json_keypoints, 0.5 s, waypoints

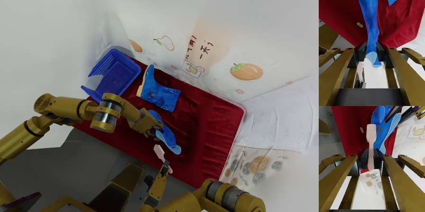R 296 -164 341, 47 -6 -88, 88 -2 47, 12. L 416 -74 283, -4 -43 -90, 84 -50 20, 25. Camera 386 -87 1082, 19 8 -98, 43 -90 1
{"right": {"points": [239.6, -156.2, 446.7, 281.5, -163.6, 333.3, 309.8, -164.2, 348.3]}, "left": {"points": [420.8, -22.1, 390.7, 434.5, -85.0, 287.0, 396.8, -62.6, 278.1]}}

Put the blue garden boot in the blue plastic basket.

{"right": {"points": [264.1, -156.8, 440.7, 316.9, -163.2, 332.7, 334.1, -163.1, 342.9]}, "left": {"points": [420.9, -22.1, 390.8, 424.2, -78.7, 284.6, 407.3, -68.7, 280.6]}}
